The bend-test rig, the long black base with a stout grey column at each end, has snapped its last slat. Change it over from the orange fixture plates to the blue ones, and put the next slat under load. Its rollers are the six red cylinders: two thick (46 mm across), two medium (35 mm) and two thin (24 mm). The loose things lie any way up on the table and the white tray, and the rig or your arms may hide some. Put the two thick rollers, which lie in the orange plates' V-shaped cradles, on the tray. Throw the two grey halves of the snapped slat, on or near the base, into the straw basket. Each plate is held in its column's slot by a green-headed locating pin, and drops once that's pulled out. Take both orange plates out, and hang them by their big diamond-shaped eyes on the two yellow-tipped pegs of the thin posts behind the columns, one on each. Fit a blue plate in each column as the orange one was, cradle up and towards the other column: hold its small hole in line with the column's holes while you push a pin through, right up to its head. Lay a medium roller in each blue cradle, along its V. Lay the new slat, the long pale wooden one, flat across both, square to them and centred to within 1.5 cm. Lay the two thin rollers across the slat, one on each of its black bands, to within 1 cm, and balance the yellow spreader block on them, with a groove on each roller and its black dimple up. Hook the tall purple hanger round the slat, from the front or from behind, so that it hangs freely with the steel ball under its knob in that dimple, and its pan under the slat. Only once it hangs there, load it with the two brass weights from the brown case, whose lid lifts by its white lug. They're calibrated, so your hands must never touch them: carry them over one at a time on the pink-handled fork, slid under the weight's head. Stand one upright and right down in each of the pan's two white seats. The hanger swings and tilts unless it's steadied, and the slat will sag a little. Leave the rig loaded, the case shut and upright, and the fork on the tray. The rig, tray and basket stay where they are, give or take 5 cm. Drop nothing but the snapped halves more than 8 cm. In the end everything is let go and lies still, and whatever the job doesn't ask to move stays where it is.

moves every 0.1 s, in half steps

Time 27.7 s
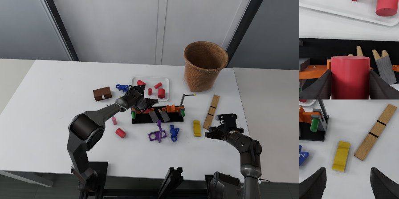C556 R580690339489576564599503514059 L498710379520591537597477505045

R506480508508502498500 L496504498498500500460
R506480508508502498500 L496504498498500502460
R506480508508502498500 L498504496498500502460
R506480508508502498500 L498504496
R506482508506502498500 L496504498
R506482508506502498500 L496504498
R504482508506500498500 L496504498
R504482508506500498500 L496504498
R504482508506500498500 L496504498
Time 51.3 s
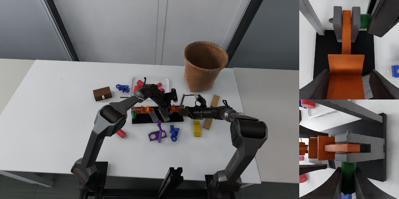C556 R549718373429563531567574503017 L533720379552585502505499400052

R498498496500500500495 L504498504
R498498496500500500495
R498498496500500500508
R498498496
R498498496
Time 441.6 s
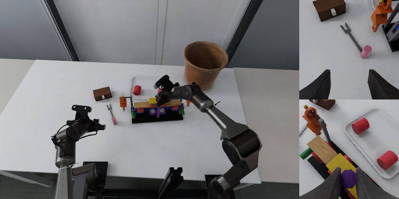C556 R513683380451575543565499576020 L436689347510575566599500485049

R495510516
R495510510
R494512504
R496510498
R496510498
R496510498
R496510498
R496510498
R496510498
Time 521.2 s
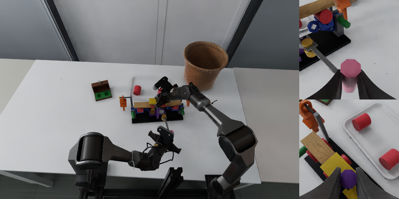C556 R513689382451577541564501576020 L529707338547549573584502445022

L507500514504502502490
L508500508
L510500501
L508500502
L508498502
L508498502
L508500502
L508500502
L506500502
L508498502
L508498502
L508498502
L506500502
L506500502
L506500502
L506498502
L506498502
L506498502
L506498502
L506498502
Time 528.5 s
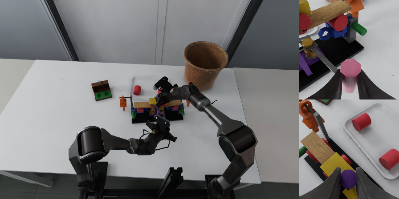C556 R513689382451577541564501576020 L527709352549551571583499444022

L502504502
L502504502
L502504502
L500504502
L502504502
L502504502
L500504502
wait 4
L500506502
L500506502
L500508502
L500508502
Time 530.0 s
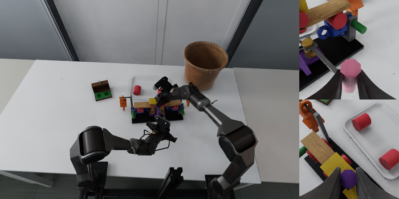C556 R513689382451577541564501576020 L527710352549551571582501443022

L498508502
L498510500
L498510500
L498508500
L498508498
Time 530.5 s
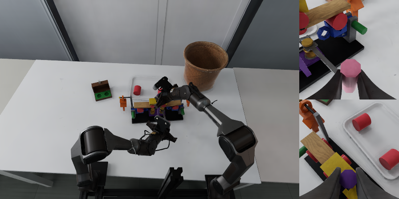C556 R513689382451577541564501576020 L527710352549550572582501443022

L498508498
L498508498
L498508498
L498508498
L498508498
L498508498
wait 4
L498506498
L498508498
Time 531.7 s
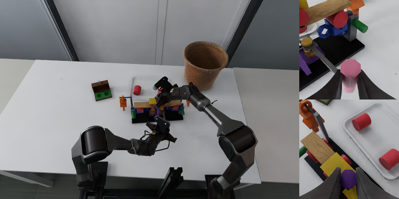C556 R513689382451577541564501576020 L527711352548550572583501444022

L498510498
L500510500
L500506500
hold
hold
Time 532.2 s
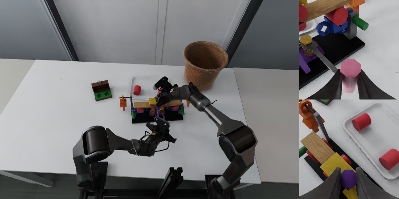C556 R513689382451577541564501576020 L527713352548551571583501444022

hold
L500500494
L499498490
L499498486
L501498484
L501498482
L501498482
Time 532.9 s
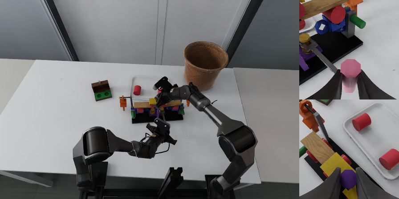C556 R513689382451577541564501576020 L527713350548550572583501444022

L501498482
L501498482
L501498484
L501498484
L501498478
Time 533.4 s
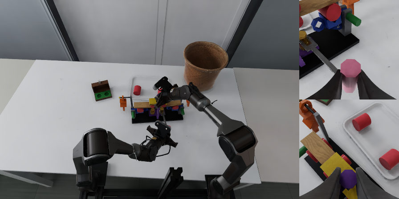C556 R513689382451577541564501576020 L528713347548550572583501444022

L502496472
R500500500500500500523 L504496464
R502500500500500500523 L504496462
R502500500500500500518 L504494466
L501494478
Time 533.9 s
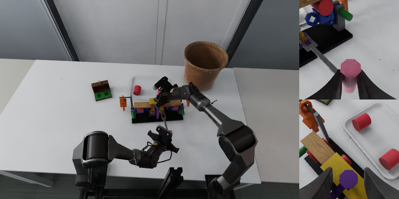C556 R513689382451577541564501576042 L529713340548550572583501444022

L501494482
L503492482
L503492480
L505492480
L505490482
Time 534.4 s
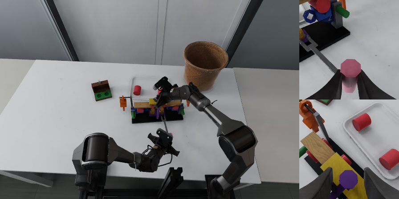C556 R513689382451577541564501576042 L529713336548550572583502444022

L505490484
L505490488
L506490494
L506490496
L506490498
L506490498
L506490498
L506490498
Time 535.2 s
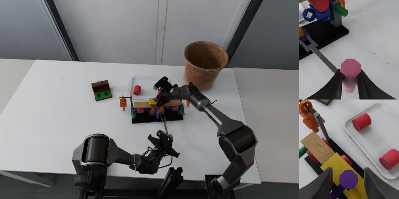C556 R513689382451577541564501576042 L529713335547551572583502444022

L506490498
L504492498
L504494498
L502496498
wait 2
R511482489
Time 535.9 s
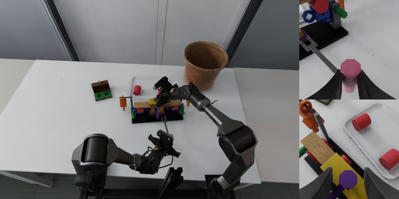C556 R513689382451577541565501576042 L529712335548550572583501444022

R525464479
R546462463500506500500
R562470455500510500500
R562484457500512498500
R566498458500518498500
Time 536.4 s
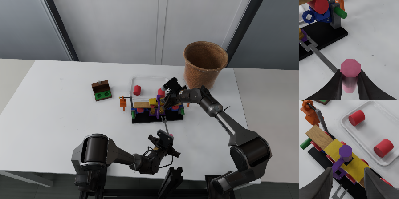C556 R523682374452576544569502572042 L529712335548550572583501444022

R570508458500522498500
R574510460502524498500
R574508464504526498500
R576506464504526498500
R574506464504526498500
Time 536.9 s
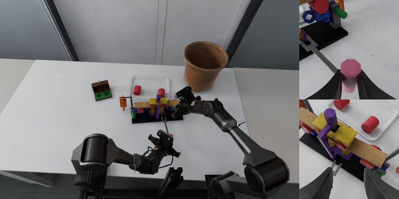C556 R538684364461577551581502559042 L529712335548550572583501444022

R576506464504526498500
R576506464504526500500
R576506464504524500500
R576506462502524498500
R576506462502524498500
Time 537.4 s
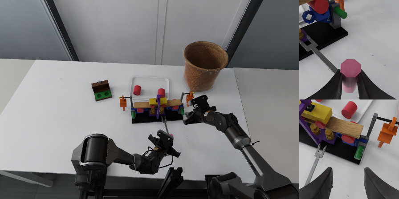C556 R553685355471576558590502543042 L529712335548550572583501444022

R574508460502524498500
R574512456500524498500 L500480500
R574512454500524498500 L502458500
R562510463498520498500 L502456498
R552510469498516498500 L522450501498508498490
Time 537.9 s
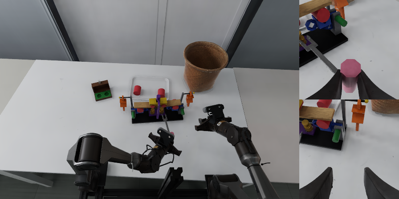C556 R568686347482575564597501526042 L530705335548549572583501444022

R545508472498514498500 L540448502500516496490
R543508472498512498500 L554444505500520494490
R537508474498510498500 L559442513502522494490
R533508476498508498500 L561440519506522494490
R529508478498508498500 L561438521506524492490
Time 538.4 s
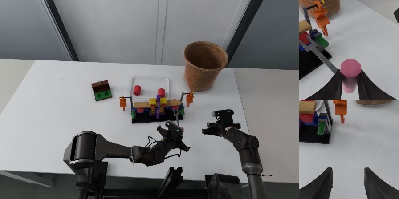C556 R577687342489575565599501516042 L541693337560547566575496434022

R517506485 L543458516506518494490
R511504489500502500500 L537456520506518496490
R511504489500502500500 L538450530508518494490
R511504489 L542436538510520493490
R508504492 L531454526508514496490
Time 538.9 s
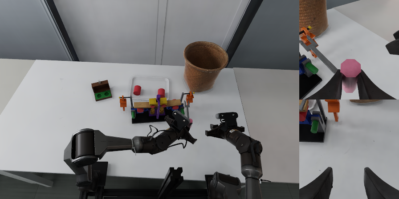C556 R581687340491575566599501512042 L550682342569540560567495426022

R502504494 L524456533510512495490
R498504496 L520454543510512495490
R498504498 L523446553510514493490
L516464541508512498490
L509474546506510500490
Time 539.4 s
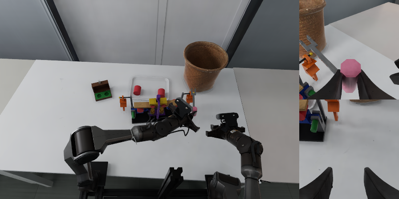C556 R581688340491575566599501513042 L553671351575533558562496422022

L503478558506508502490
L502474566506508504490
L494474576508506504490
L490476577506508502490
L489488563502506500490
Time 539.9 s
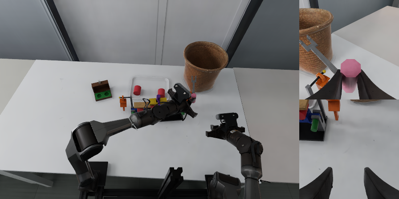C556 R581688339491575566599501513042 L552664366577530557559500419022

L492496544
L496502528
L499506522
L497506520500504502490
L495504522
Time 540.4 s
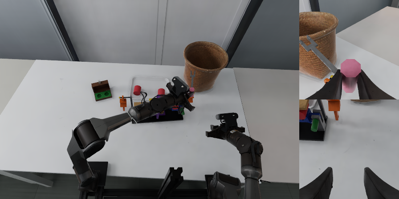C556 R581688339491575566599501513042 L551663372578530556558501418022

L495504522
L492502531500502498490
L488500539502504498490
L479498557
L472498572504502496490
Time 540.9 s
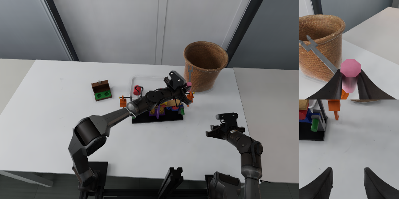C556 R581688339491575566599501513042 L548661380578528556557503418022

L466496580506502496490
L477498557
L477502553
L473506558502506498490
L469508564504508498490
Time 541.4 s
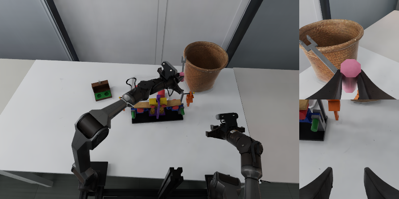C556 R581688339491575566599501513042 L541661394578525557558505419022

L460520570502508502490
L458528566500508504490
L457534562498508504490
L474528537496508502490
L474536533494510504490
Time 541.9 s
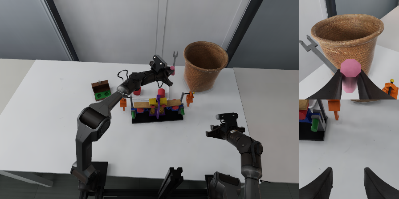C556 R581688339491575566599501513042 L531666408578527556556508418022

L468544536494512506490
L462554542494512508490
L470542532494508504490
L469550526492510506490
L471558522492514508490
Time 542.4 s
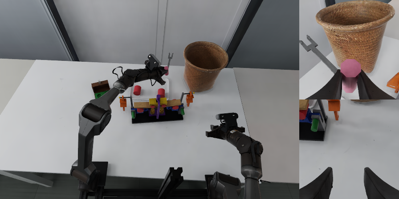C556 R581688339491575566599501513042 L525674415579532551551509415022

L465568524493518510490
L473554518492512506490
L475560511490514509490
L476564505491516511490
L474568503491518511490
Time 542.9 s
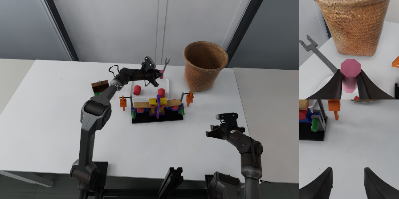C556 R581688339491575566599501513042 L519687419581540543543509410022

L476560501490516509490
L480554499492514508490
L486544495492514506490
L488538493492512504490
L490534493492510504490
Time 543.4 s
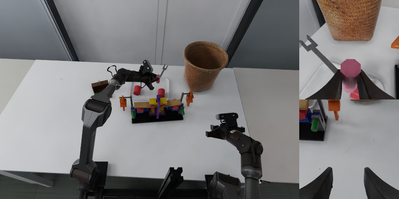C556 R581688339491575566599501513042 L515696419581547535535508407022

L490530493494508502490
L492526494494508502490
L492522494494508502490
L492522494494508502490
L492522494494506502490
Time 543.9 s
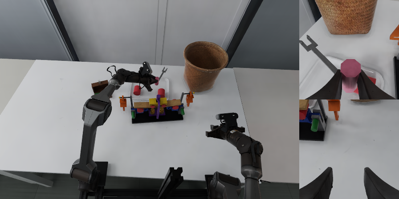C556 R581688339491575566599501513042 L514700419581550531531508405022

L494520494494506500490
L494514494494504500490
L496508494
L496506496
L498504496
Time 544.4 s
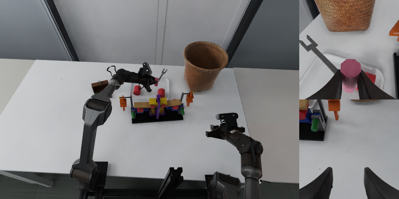C556 R581688339491575566599501513042 L513702419581551530530508405022

L498504496
L498506494496502496490
L498506494494502496490
L498506494494502496490
L498506494494500496490
L498506496494500496490
L498506496494500496490
L498508494494500496490
L498506494494500496490
L498508496494500496490
L498506496494500496490
L498506496494500496490
L498506496494500496490
L498506496494500496490
L498506496494500496490
L498506496
L500506496
L500506496
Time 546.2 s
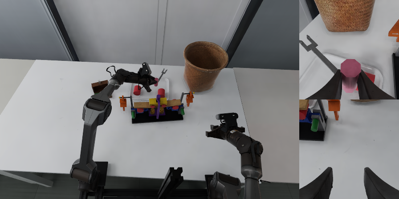C556 R581688339491575566599501513042 L513702419582550529530507405022

L500504496
hold
hold
hold
L494522494498508504490
L487540491496512508490
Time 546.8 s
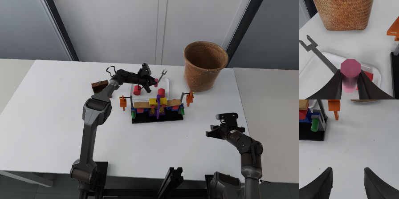C556 R581688339491575566599501513042 L513704418582551527529505404022

L485550491495514510490
L488536495499510510490
L490526495500510508490
L492520496500510508490
L492520496500510506490
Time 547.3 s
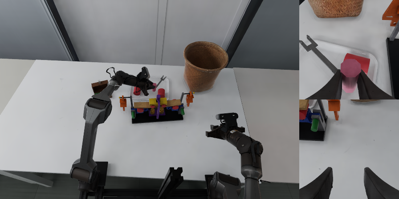C556 R581688339491575566599501513042 L510711416581555519522502402022

L492520496500508506490
L494518496500506506490
L496514496502506506490
L496514496502506506490
L494514496502508506490
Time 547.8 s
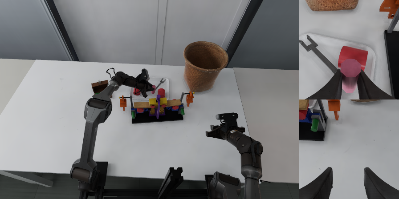C556 R581688339491575566599501513042 L509715415580558516519501402022

L494512498502506506490
L496508500502506504490
hold
hold
hold
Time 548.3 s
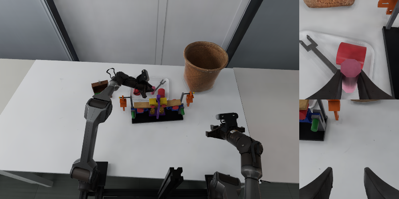C556 R581688339491575566599501513042 L509717414580558514517500401022

hold
hold
hold
hold
hold
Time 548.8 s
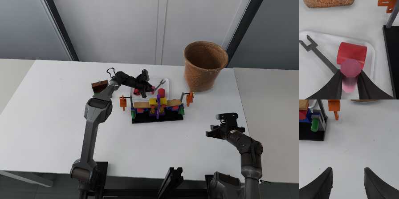C556 R581688339491575566599501513042 L509716415580559514516502401022

L498510502
L498518502
L498520502
L498520502500498502490
L498516504
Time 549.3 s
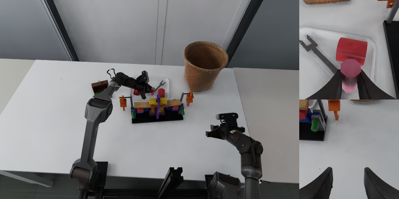C556 R581688339491575566599501513042 L508719414579560513514502401022

L498516504
L500520504
L500522504
L500516502
L500510502
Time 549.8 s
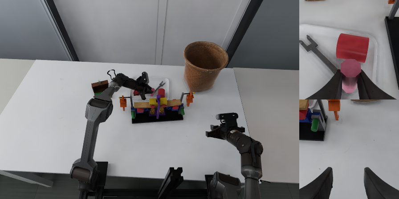C556 R581688339491575566599501513042 L508722415579560513514503401022

L500508502498496498514
L500506502498496498514
L500506502498496498511
L500508502
L500508502
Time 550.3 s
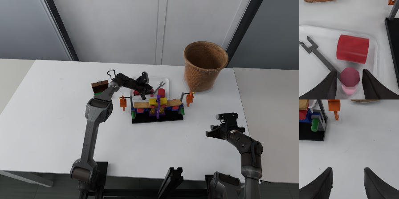C556 R581688339490575566599501513042 L508721415579559513514503401034

L498510500
L500510500
L500510500
L498510502
L498510502
L500510500
L500510500
L498510502
L498510500
L498510500
L498510500
L498510502
L498510502
L500508502
L500508502
L500508502
L498508502
L498508500
L500506500
L500506500
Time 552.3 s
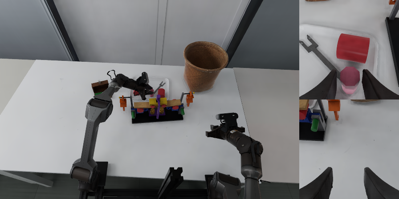C556 R581688339490575566599501513042 L508722415579559514515503401034

L500504500
L500504500
L500504500
L500504500
L500504500
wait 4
L482486497
